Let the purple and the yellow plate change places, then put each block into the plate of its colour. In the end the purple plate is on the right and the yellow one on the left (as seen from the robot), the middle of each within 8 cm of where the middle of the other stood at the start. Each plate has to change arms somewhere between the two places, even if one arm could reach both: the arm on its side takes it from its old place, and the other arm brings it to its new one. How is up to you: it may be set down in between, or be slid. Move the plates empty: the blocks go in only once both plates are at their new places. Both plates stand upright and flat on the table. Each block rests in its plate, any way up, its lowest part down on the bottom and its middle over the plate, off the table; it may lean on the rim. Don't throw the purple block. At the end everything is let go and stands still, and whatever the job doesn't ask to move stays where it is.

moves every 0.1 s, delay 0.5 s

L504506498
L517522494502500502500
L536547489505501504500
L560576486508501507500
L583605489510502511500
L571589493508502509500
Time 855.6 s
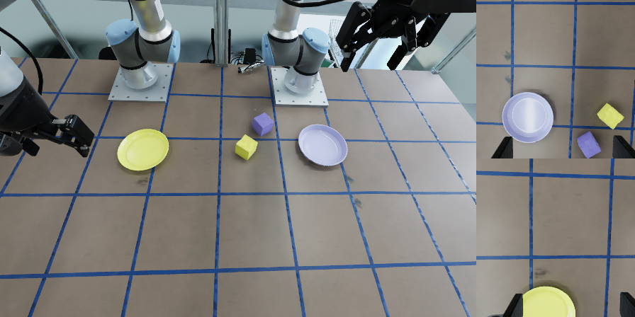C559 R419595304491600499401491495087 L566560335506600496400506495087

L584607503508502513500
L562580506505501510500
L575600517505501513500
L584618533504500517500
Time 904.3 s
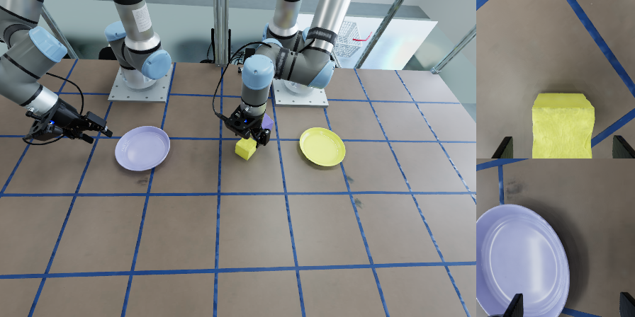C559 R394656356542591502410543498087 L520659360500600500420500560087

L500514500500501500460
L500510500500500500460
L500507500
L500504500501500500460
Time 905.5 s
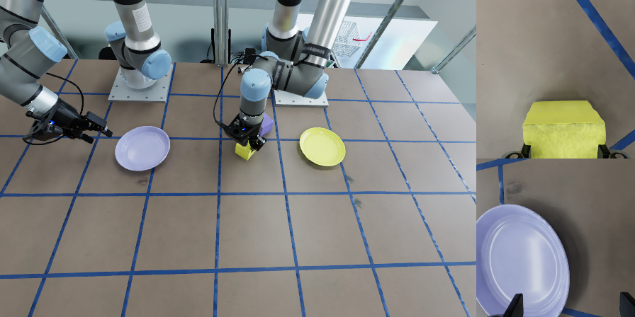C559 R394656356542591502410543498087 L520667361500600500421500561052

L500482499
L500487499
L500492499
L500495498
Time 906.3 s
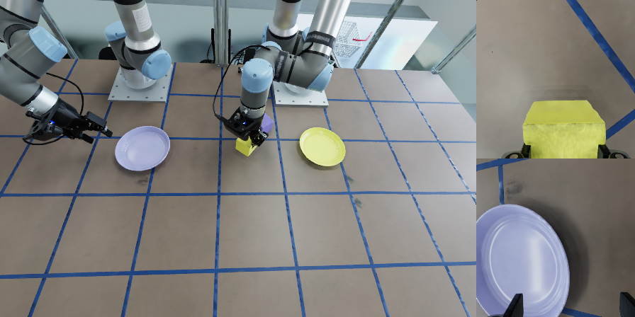C559 R394656356542591502410543498087 L520660361500600500421500561052

hold
hold
L506501499500499500490
L523500494500494500490
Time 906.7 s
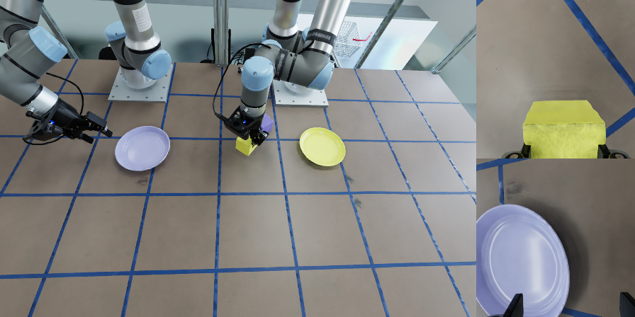C559 R394656356542591502410543498087 L520658360500600500421500561052

L548499489500488500490
L577497485500480500490
L604495485500473500490
L625494490501467500490
L602495496501473500490
L609496505501470500490
L612497515500467500490
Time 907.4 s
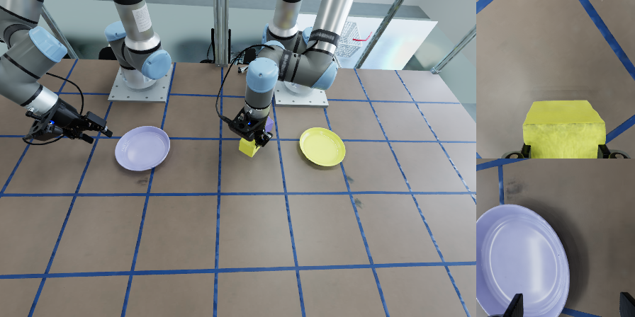C559 R394656356542591502410543498087 L527658358500600500417501556052

L619498524500464500490
L618499532500463501490
L607500537500465501490
L587501537500470501490
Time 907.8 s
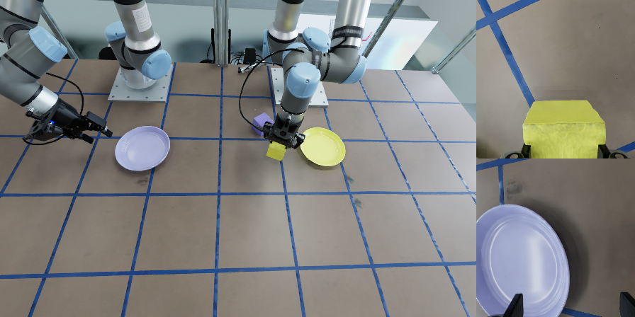C559 R394656356542591502410543498087 L551657355501600500407501537052

L563501532500477500490
L540501523500485500490
L522501514500491500490
L511501508500496500490
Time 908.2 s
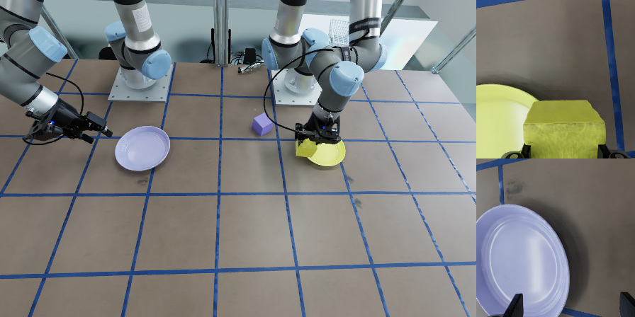C559 R394656356542591502410542498087 L582656360500600500400500506052

L504501504
L501501503
hold
hold
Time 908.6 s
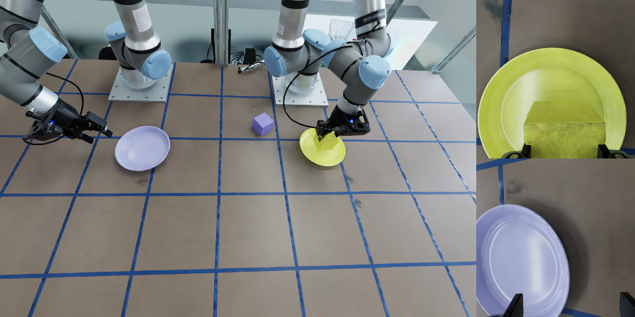C559 R394656356542591502410542498087 L596656366500600500401500488051

hold
hold
hold
hold
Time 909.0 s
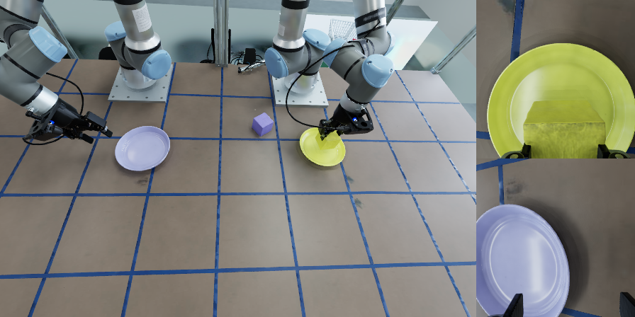C559 R394656356542591502410542498087 L598656367500600500401500486051

L500504498
L500509498
L499514497
L499518497
L499519497
L499520497
L499518498
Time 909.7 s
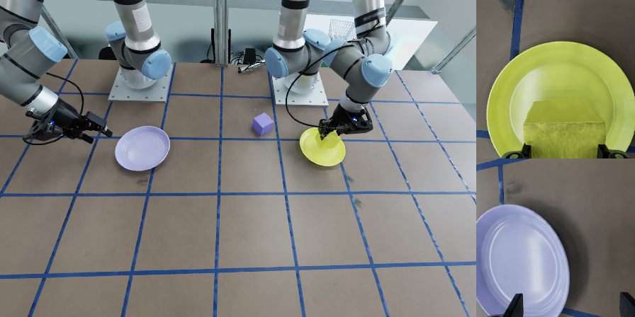C559 R394656356542591502410542498087 L598657368500600500401500486051

L499517498
L499512499
L500508500
L500504500500500500536
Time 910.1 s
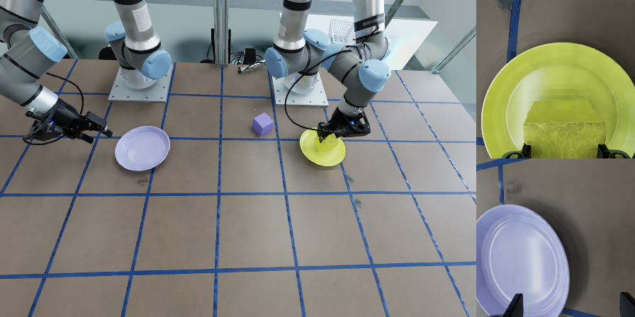C559 R394656356542591502410542498087 L598661367500600500401500486051

L500502500500500500536
L500501500500500500536
L500500500500500500536
L500494500500500500535
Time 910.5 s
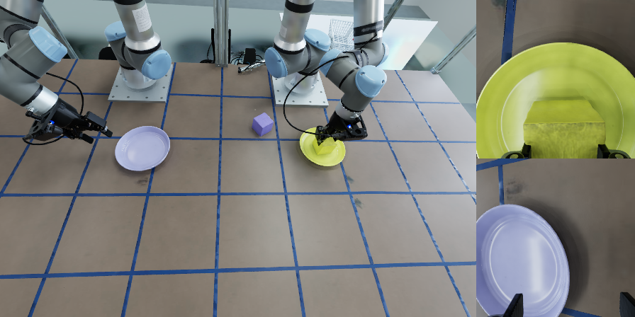C559 R394656356542591502410542498087 L598664367500600500401500486051

L500488500500500500519
L500482500
L501477499
L501475499
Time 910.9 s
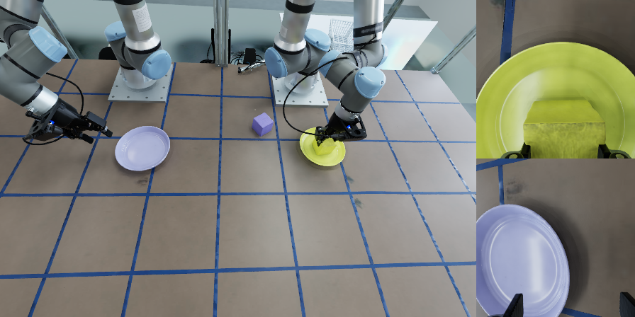C559 R394656356542591502410542498087 L598665367500600500401500486060

L501479499
L501479499
L501478499
L501477499
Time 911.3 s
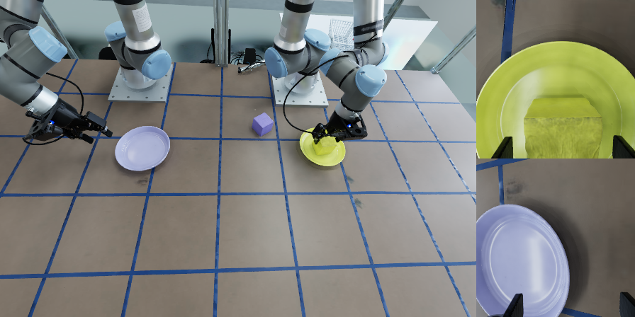C559 R394656356542591502410542498087 L597663367500600500401500486087

L501475499
L501476499
L500482499
L500488499
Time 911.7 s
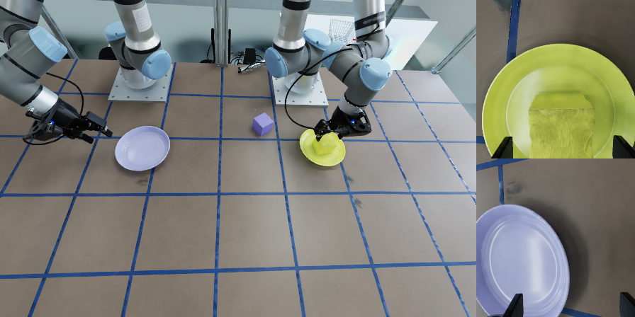C559 R394656356542591502410542498087 L597657367500600500401500486087

L500493499
L501496499
L501497499
L501498499
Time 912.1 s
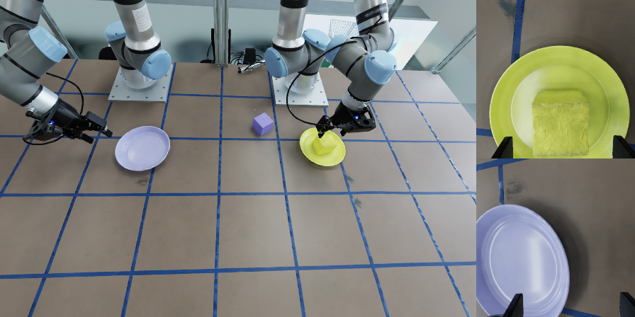C559 R394656356542591502410542498087 L597653367500600500401500486087

L501498499
hold
hold
hold
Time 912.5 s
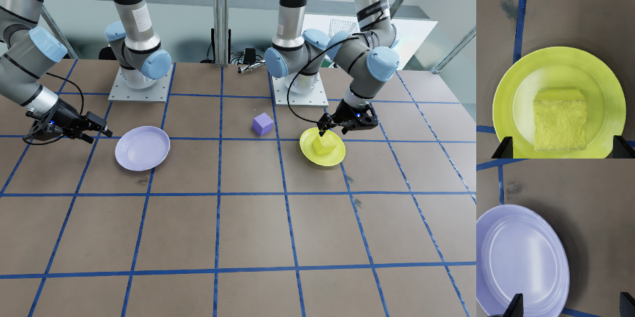C559 R394656356542591502410542498087 L597651367500600500401500486087

hold
hold
R501500499
R507500496500499501500
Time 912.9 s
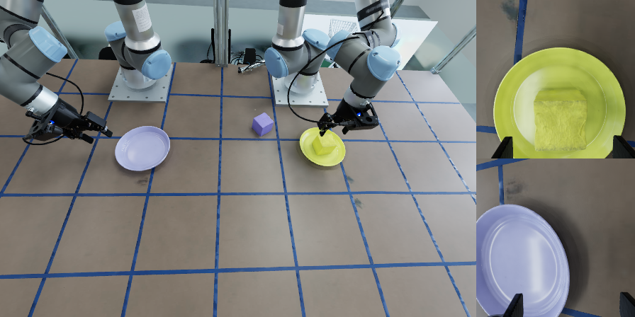C559 R394656355542591502410542498087 L598650366500600500401500486087

R515500492501497502500
R526500487503494504500
R538501483504491505500
R551501479505488507500
R564501477505486508500
R578501475505484510500
R592501476504483511500
R606502479503482513500
R619502484501481513500
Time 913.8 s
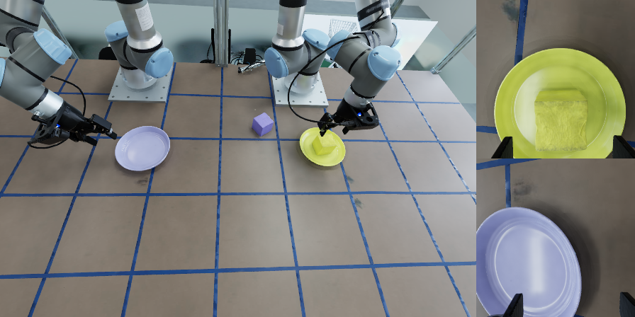C559 R401656352539592506408540494087 L598650366500600500401500486087

R631502492499480514500
R604502497499485511500
R612501505498485510500
R619501514496484510500
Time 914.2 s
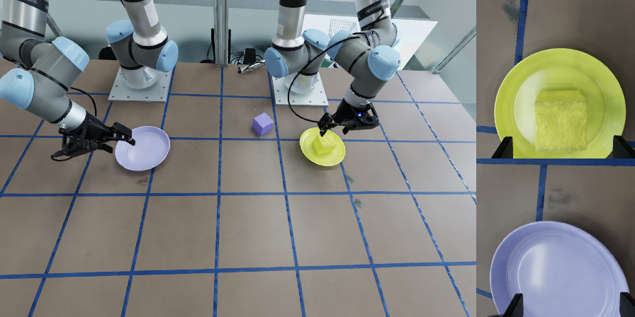C559 R417656347532594514407534484087 L598650366500600500401500486087

R634501526494483510500
R609501524495487508500
R615501535494486507500
R619501546493486507500
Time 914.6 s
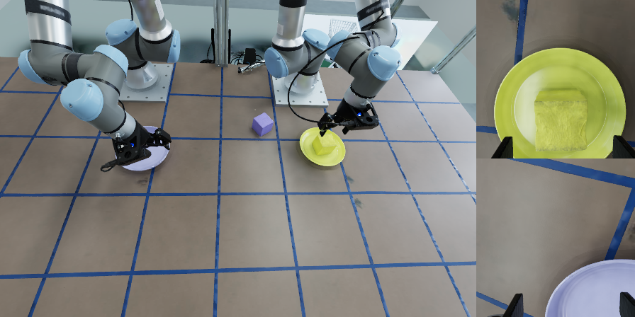C559 R445656344519597518408524470087 L598650366500600500401500486087

R594501539494489505500
R601500550493489504500
R602500559492489503500
R607500570491488503500
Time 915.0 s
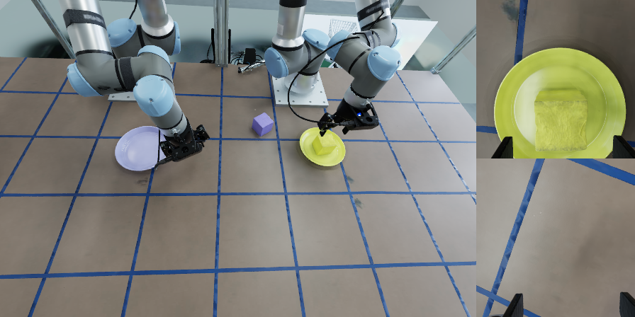C559 R474656348509598516411515458087 L598650366500600500401500486087

R584500558493491502500
R580500562493491501500
R572500562494492501500
R566500562494492500500
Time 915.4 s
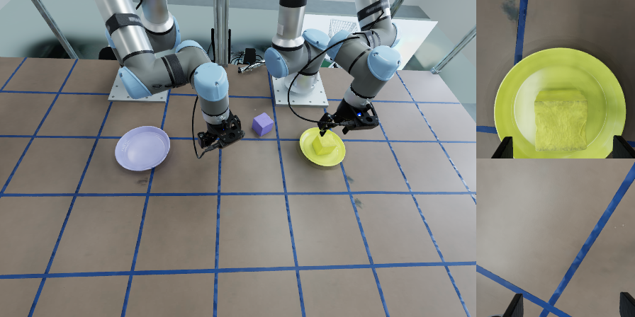C559 R501656360502599511415508447087 L598650366500600500401500486087

R557500556495493500500
R543500544496495500500
R528500530497497500500
R516500518
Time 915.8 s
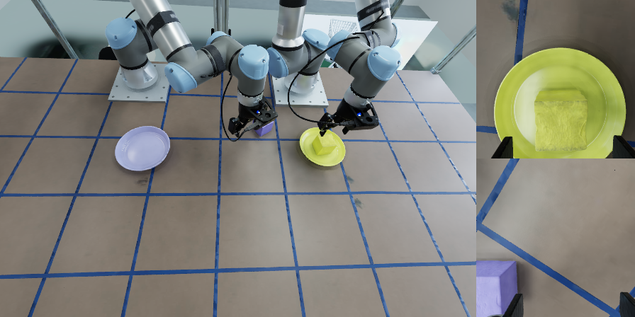C559 R521656373500600505420503441087 L598650366500600500401500486087

R508501509
R504501504
R502501502
hold
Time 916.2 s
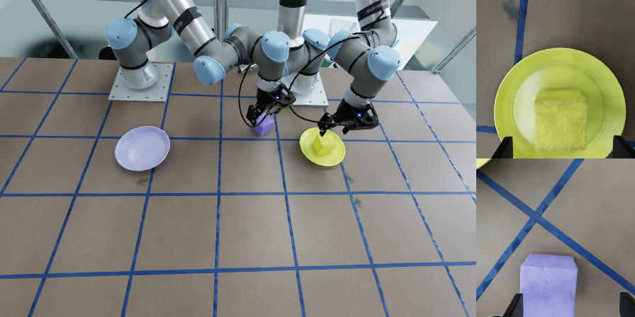C559 R535656386500600501423501436087 L598650366500600500401500486087

hold
hold
hold
hold
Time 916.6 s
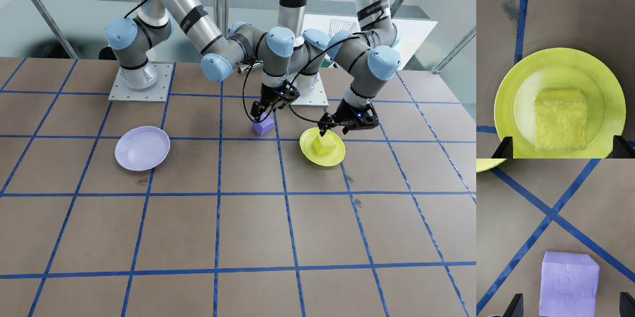C559 R538656389500600500424500435087 L598650366500600500401500486087

R499504499500503500500
R499509500500506500500
R498514500500508500500
R498518501500508500500
R498520501500507500500
R498521501500505500500
R499521501500504500500
R499521501
